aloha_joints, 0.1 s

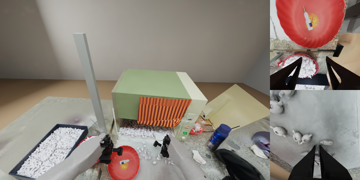R joints -17 -16 25 67 55 -44 73, 558 -197 12, -2 2 -100, 87 -50 -3, 12. L joints 17 45 -42 -101 -41 36 83, 471 242 152, 0 0 -100, -100 0 0, 70. Torso joints -158. Base. Camera 152 60 912, 85 1 -53, 2 -100 2
[0.300, 0.793, -0.729, -1.756, -0.724, 0.631, 1.443, 0.78, -0.293, -0.280, 0.434, 1.166, 0.962, -0.770, 1.273, 0.13, -0.158, 0.000, 0.000, 0.000]

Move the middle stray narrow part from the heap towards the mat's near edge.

[0.300, 0.793, -0.729, -1.756, -0.724, 0.631, 1.443, 0.78, -0.290, -0.282, 0.432, 1.174, 0.963, -0.771, 1.263, 0.04, -0.158, 0.000, 0.000, 0.000]
